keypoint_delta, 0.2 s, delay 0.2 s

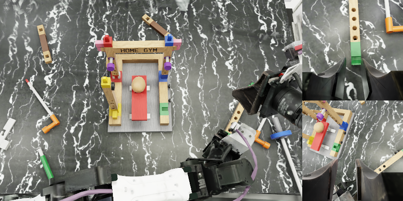R 221 557 230, -47 47 75, 88 33 34, 31. L 221 754 146, 47 50 73, 84 0 -54, 23. Camera 803, 2 94 34, 100 -2 0

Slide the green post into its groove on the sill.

R500499500503501502495498499 L499502499520504483474503513
